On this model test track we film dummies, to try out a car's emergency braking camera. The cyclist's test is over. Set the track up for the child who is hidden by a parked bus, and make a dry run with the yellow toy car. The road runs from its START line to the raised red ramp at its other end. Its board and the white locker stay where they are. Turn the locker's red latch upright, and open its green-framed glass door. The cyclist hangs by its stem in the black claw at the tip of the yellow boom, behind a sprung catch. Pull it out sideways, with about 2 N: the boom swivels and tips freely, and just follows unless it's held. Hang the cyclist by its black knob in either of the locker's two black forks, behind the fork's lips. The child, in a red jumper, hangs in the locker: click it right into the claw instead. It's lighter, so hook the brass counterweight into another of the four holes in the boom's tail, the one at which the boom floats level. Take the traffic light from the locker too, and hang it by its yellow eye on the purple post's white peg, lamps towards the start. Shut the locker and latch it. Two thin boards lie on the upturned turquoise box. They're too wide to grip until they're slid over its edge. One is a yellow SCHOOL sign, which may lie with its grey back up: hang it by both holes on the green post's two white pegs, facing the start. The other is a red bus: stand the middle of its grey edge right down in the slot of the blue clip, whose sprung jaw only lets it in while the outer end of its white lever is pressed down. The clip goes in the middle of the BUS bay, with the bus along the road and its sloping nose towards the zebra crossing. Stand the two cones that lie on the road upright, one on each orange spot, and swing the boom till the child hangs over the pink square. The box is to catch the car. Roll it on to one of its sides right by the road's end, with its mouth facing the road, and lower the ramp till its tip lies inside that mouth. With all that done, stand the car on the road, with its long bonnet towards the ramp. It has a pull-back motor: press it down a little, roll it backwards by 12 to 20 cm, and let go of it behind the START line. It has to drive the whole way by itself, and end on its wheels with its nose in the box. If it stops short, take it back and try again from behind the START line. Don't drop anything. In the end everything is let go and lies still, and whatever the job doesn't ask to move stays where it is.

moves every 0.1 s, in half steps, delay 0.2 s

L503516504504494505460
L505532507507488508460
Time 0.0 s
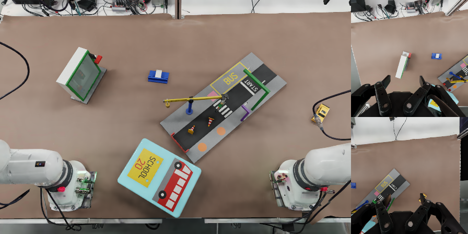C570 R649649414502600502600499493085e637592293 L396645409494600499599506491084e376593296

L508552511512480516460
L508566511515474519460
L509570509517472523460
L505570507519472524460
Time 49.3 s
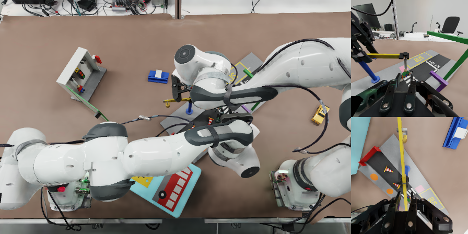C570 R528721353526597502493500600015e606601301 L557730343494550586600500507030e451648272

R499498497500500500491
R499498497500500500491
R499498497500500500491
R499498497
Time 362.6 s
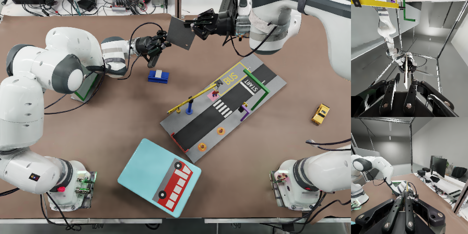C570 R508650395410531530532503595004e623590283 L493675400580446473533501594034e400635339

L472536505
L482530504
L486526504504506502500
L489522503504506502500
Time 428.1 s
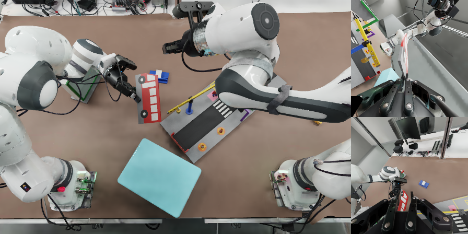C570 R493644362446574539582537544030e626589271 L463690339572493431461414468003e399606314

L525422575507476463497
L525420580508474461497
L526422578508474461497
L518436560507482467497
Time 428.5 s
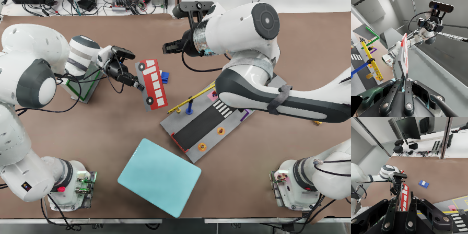C570 R493644362446574539582537544030e626589271 L468683350580487441456420459003e397606315

L515442552506486469497
L514446546506486472497
L514448546506488472497
L511454542505488473497
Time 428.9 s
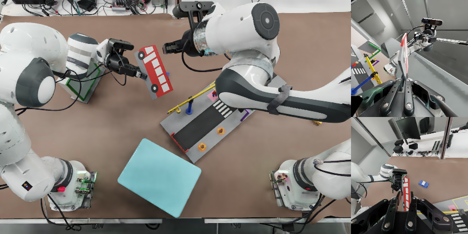C570 R493644362446574539582537544030e626589271 L471677358584481449454426452003e397606315

L507460533503492477497
L504464530503494477497
L504468527503494479497
L504468527504494480497
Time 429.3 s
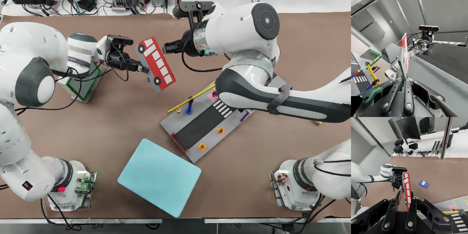C570 R493644362446574539582537544030e626589271 L472674362585478453453429448003e397607316

L504468527504496480497
L505468528504496480497
L505468528504496480497
L503474524503496481497
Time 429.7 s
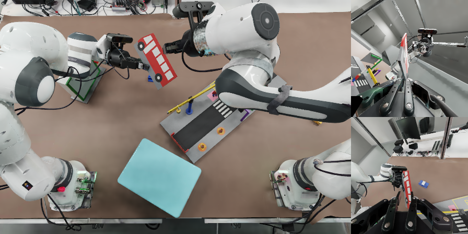C570 R493644362446574539582537544030e626589271 L473672364586476455452431446003e396607316

L499478518503498481497
L499482515502500483497
L500482513502500483497
L500482513501500485497
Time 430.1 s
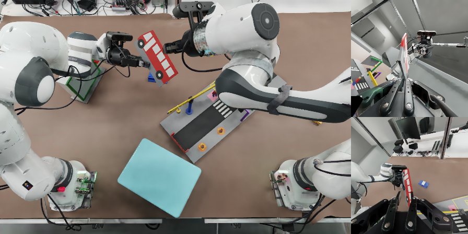C570 R493644362446574539582537544030e626589271 L474671365586475456452432445003e396607316

L498482512501500485497
L497486510502502488497
L498490508500502491497
L500496504
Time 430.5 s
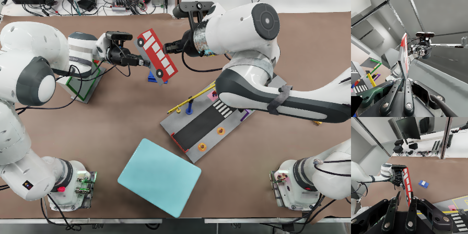C570 R493644362446574539582537544030e626589271 L474669366585471457449435444003e397608317

hold
hold
L499496497
L499496497
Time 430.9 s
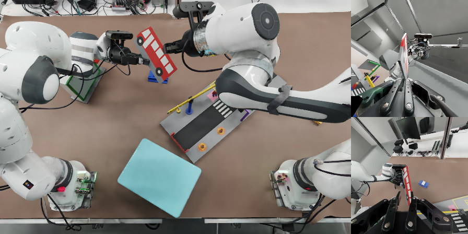C570 R493644362446574539582537544030e626589271 L474669367584469456447436444003e397609319

L499496497
L499496497
L499496497
L499496497
L499496497
R502504505496496507500 L499496497
R503508511495490513500 L499496497
R504516518491482525500 L499496497
R505524523490476531500 L499496497
R508528527490474535500 L499496497
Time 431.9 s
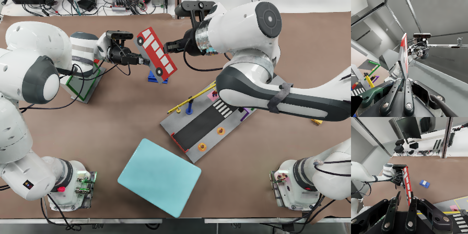C570 R493645363440572535578543545030e627589272 L474669367584469456447436444003e398609319

R507530529490474535500
R493532530491476534500
R479534530493478530500
R460536524496484520500 L499504497
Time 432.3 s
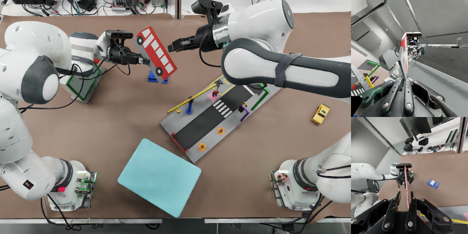C570 R497648367424561522562560550030e628589274 L474668367584469456447436444003e397609318

R446532520498490512500 L499504497
R436524517501494507500
R438514514502496505500
R443512517
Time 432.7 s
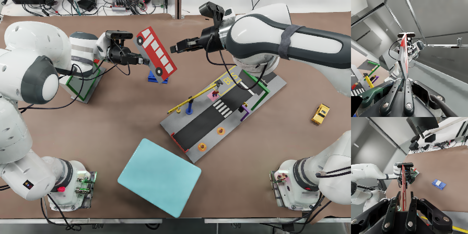C570 R496654369419556516555566551030e626589277 L474669367584469456447436444003e397609318

R451510519
R455510521
R455510521
R455510521
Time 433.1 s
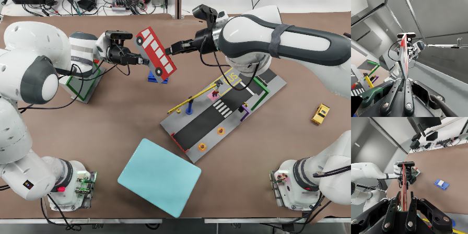C570 R492655369418556514554566552030e623590280 L473668367584469456447436444003e397609318

R455512521
R458510518
R463508518
R466504516
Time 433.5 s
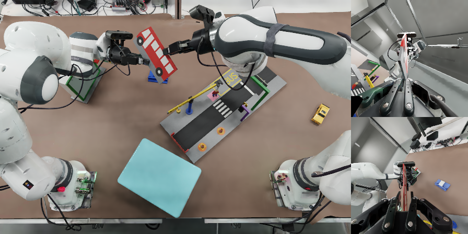C570 R490656369418556514554566552030e622590281 L474669367584469456448436444003e397609318

R469502515
R469502515
R470502513
R474504513
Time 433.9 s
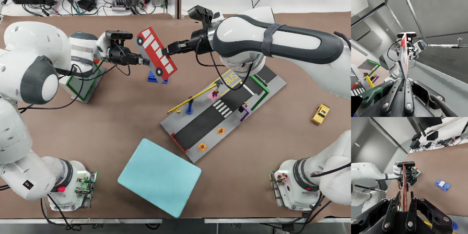C570 R489656370418555514554566552030e620591282 L474669367584469456448436444003e397609318

R480506512
R491504509
R497500505
R504496500
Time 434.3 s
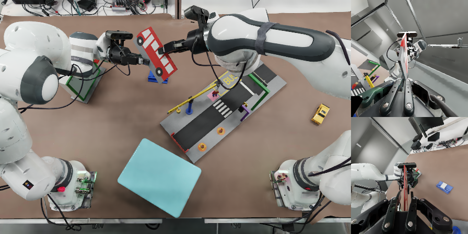C570 R485658371417554515553566553030e618591283 L474669367584469456448436444003e397609318

R506494497
R508494498
R508496498
R508496498
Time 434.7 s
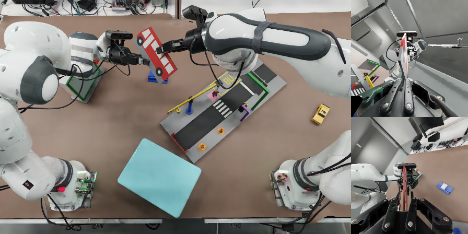C570 R485658372417554515553566553030e617592284 L474669367584469456448436444003e397609318

R507496495
R506496494
R506498494
R506500494
R506502494
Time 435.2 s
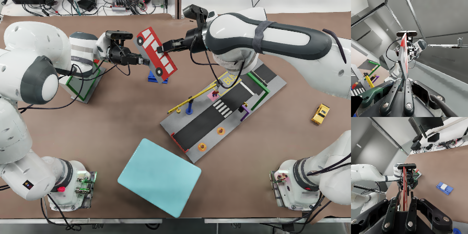C570 R485657372417554516553566553030e617592284 L474669367584469456448436444003e397609318

R506504494
R506504494
R506504494
R503502495
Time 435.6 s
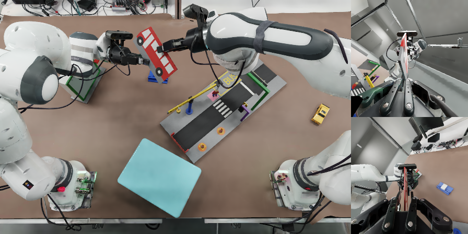C570 R485657372417554516553566553030e618592283 L474669367584469456448436444003e397609318

hold
hold
hold
hold
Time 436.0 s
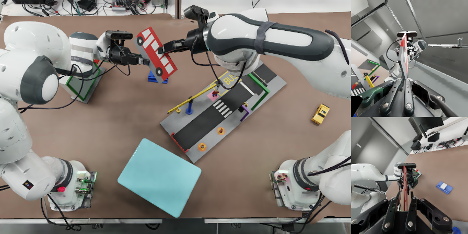C570 R486657371417554515553566553030e618591283 L474669367584469456448436444003e397609318

hold
R499500502500500500470
R499500502500500500470
R499500502500500500471
R499500502500500500486
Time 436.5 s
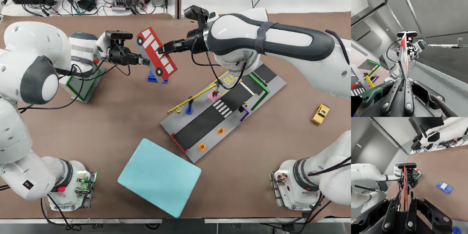C570 R486657371417554515553566553014e618591283 L474669367584469456448436444003e397609318

R502502505 L498496499
R500502504 L498496499
R500502504 L498496499
R500502504 L498496499
R500502504 L498496499
R500502504 L498496499
R500502504 L498496499
R500502504 L498496499
R500502504 L498496499
R500502504 L498496499
R500502504 L498496499
R500502504 L498496499
R500502504 L498496499
R500502504 L498496499
R500502504
R500502504
R500502504
R500502504
R500502504
R500502504
R500502504 L498498499501500498531
R500502504 L498498499501500498531
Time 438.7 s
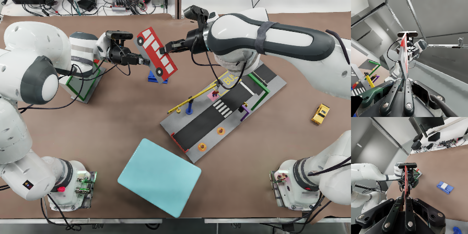C570 R486657371417554515553566553004e618591283 L474669367585470456448435444003e397609318

R500502504 L498498499501500498531
L501504503502500501520
R496500498 L504512505501498503508
R493498492 L504514505
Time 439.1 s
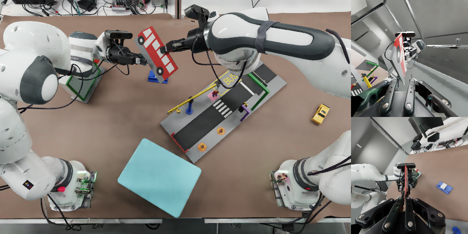C570 R487657372417554515553566552004e618591283 L473667366583468455446436445034e397608318

R495498493 L504514505
R495498493 L504514505
R495498493 L504514505
R495496493 L504512505
R495494493 L504510505
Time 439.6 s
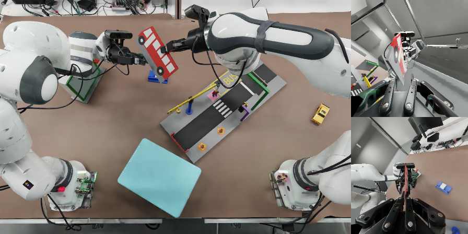C570 R487658372418554515553566553004e618592283 L473667366584468455446436445034e397608318

R495492493 L504508502
R496492495 L504506502
R497492496 L502506501
R498492499 L484510509
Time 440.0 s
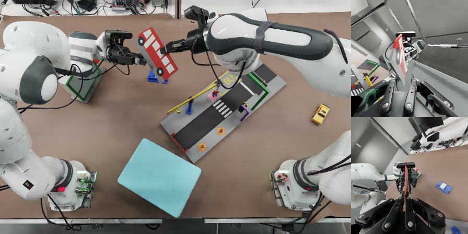C570 R486658371418555515553566553004e618592283 L473668367584469456447436444034e397608318

R500494500 L464516519
R500496500 L464516519
L458518523
L458516523
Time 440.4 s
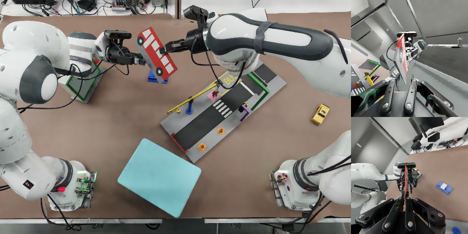C570 R486657371417554515553566553004e618592283 L471670368585470457449435444034e396609319

L459514521
L464514519
L474510515501506498500
L477508513501506498500
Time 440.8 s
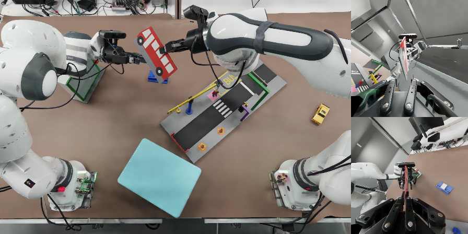C570 R486657371417554515553566553004e618592283 L466671371586470458450435443034e395610321

L479508509502506496500
L478506511502506496500
L475508512502506496500
L475508512501506498500
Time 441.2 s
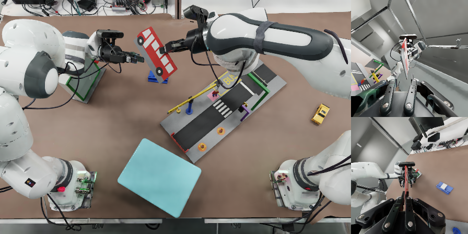C570 R486657371417554515553566553004e618592283 L463673372586470458449435443034e395611322

L478508511
L485504508
L488502505501506498500
L492502502501506498500
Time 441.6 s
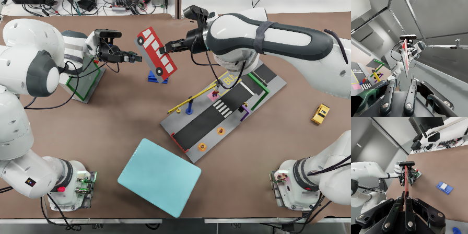C570 R486657371417554515553566553004e618592283 L461673374586470458450435443034e395612324

L492500502501506498500
L492502502
L492502502
L495502502
L497504501
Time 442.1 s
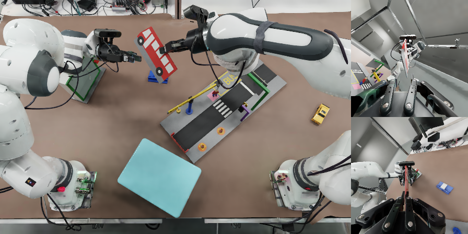C570 R486657371417554515553566553004e618592283 L460673374585470457449435444034e395613324

hold
hold
hold
L504498497
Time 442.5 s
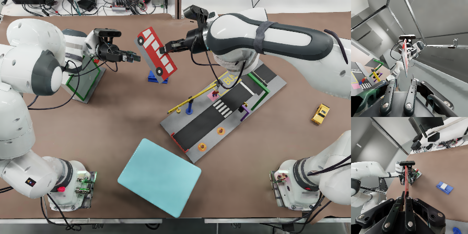C570 R486657371417554515553566553004e618592283 L460674374584470456448436444034e395614325

L501498498
hold
hold
hold
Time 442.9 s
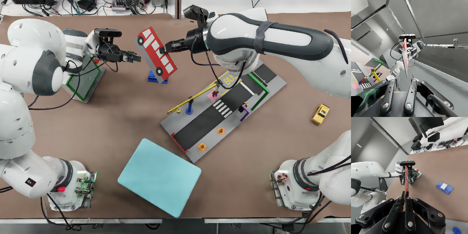C570 R486657371417554515553566553004e618592283 L460674374584470455447436444034e396614325

L503498506505502503466
L507498513512506507466
L512498525520512513466
L516502534526514519481
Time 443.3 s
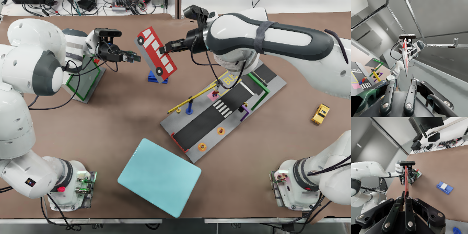C570 R486657371417554515553566553004e618592283 L460674374584471454447436444019e396614325

L520508543531516522500
L523512546532518524500
L523516549532518524500
L524520552531518526500
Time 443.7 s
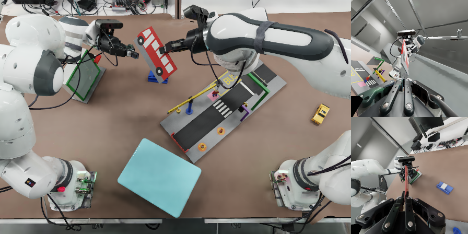C570 R486657371417554515553566553004e618592283 L461672378582485444447441439000e397615326

L524522552531518526500
L523524554531518526500
L521528553530516525500
L521530550529514522500
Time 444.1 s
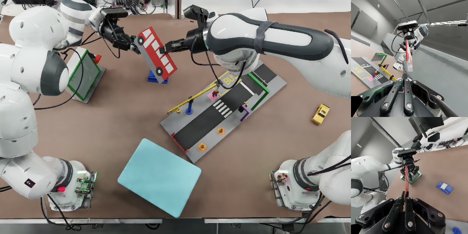C570 R486657371417554515553566553004e618592283 L464673383576504436447447434000e399618328

L520540552530514521500
L520548552530514521500
L519562553533514518500
L519572553535516515500
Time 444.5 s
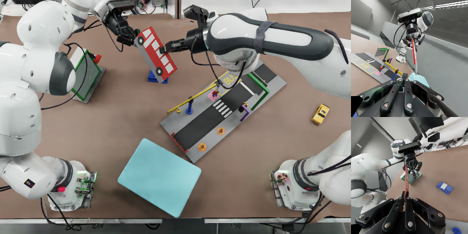C570 R486657371417554515553566553004e618592283 L466676389570521431446452431000e401623331

L518586551534514509500
L517598548533514507500
L513580539523508503500
L511582538521508503500
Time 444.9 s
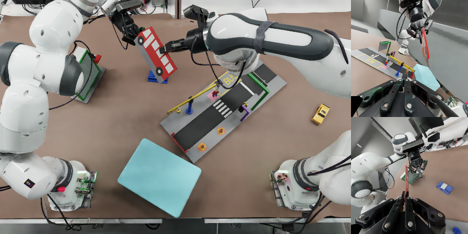C570 R486657371417554515553566553004e618592283 L468686394563536431443461428000e404629334

L508584539524508502500
L508574536522506501500
L509578537522508501500
L511582538525508500500
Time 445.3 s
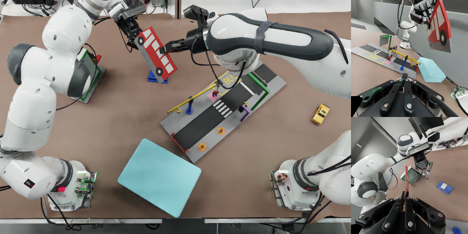C570 R486657371417554515553566553004e618592283 L469698397559543432439468427000e406636337

L513590539527508501500
L513596539527508501500
R498518508503494495497 L513600539527510501500
R496538516508488489497 L512600541528510499500
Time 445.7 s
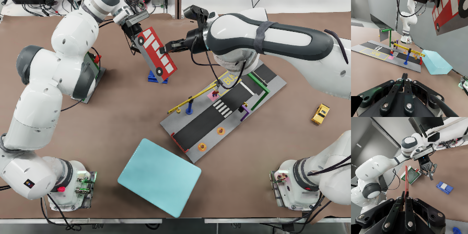C570 R486657371417554515553566553004e618592283 L471710401556551434436477427000e408641338

R495538518508488489497 L509574534521506500500
R491558529513484484497 L509572534521506500500
R485576540517480482497 L508576536522506501500
R482570541516482484497 L507564533521504500500
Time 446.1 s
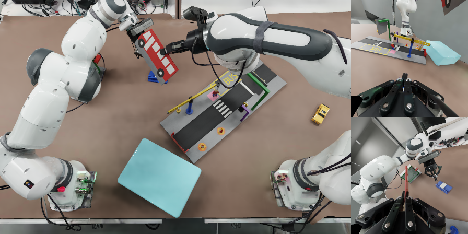C570 R487661371419557512553563557004e616592285 L472724405552558438431486429000e410647339

R477576551518480483497 L509574534521506500500
R471578557519478481497 L510582535522506501500
R471564553518480484497 L508570532520504502500
R469568556518480484497 L509568530518504501500
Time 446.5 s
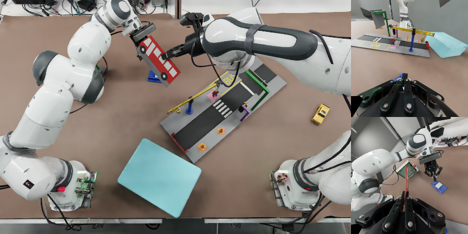C570 R487670374423563509552556565004e613594288 L473733408550563441428493431000e412651340

R471574557518478483497 L509564530518504501500
R470580559519476481497 L505546528513502500500
R469586561520474479497 L504528523509500500500
R468590562522474480497 L501514519
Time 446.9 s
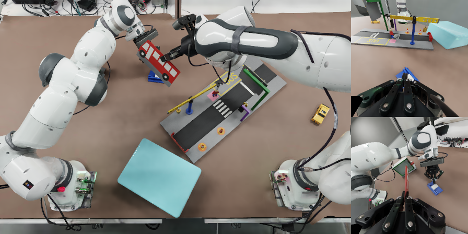C570 R485680378427568506550547573004e607597293 L474742410548568445426498433000e413655340

R467592564522474480497 L499506518
R468592562522474480497 L498504517
R470592563520472479497 L499504515
R470592563520472479497 L500506513
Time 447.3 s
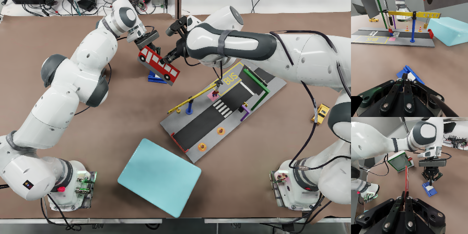C570 R484692383434575504545535582004e601602299 L475743411548569445425499434000e413656340

R470590563519472481497 L500504509
R470592563519472481497 L499502506
R471592562521472482497
R471598562522472480497
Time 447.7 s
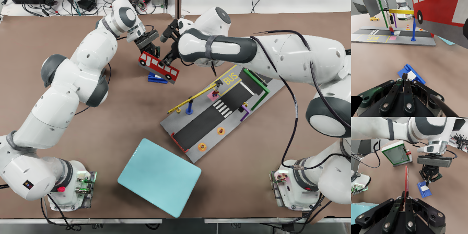C570 R482703388441581503538524589004e594609304 L474744412548570447426500433000e413657340

R471598562522472480497 L505498498
R472580551518478484497 L506498497
R473572549515480485497 L506498497
R476564544515480485497 L505498498
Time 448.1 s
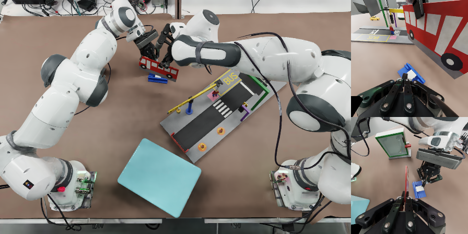C570 R480715394449586504529514595004e589616309 L474744412548570447426500433000e413657341

R478558540514480487497
R478552536513482489497
R479544530511486492497
R481540526511488492497
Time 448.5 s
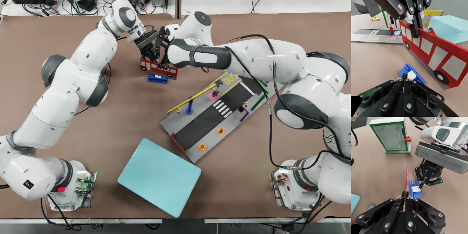C570 R479721398453588504523508597004e585622312 L474744412548570447426500433000e413657341

R482538524509488491497
R485538524509488491497
R485538524509488491497
R485540524511490492497
